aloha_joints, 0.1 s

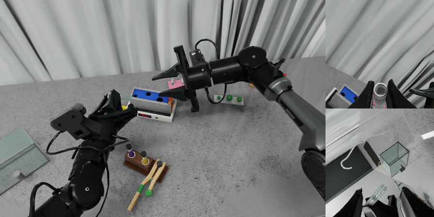R joints 10 110 -101 72 67 28, 413 -1 215, 17 92 -36, -52 -23 -82, 37. L joints -41 72 -47 -58 -30 10, 366 119 242, 98 -19 -1, -14 -75 64, 13. Camera 8 50 657, 60 -8 -80, -14 -99 0
[-0.720, 1.258, -0.827, -1.015, -0.528, 0.180, 0.13, 0.168, 1.927, -1.757, 1.251, 1.167, 0.490, 0.37]

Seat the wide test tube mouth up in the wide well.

[-0.635, 1.350, -0.985, -0.933, -0.296, 0.271, 0.00, 0.141, 1.965, -1.816, 1.160, 1.139, 0.346, 0.37]
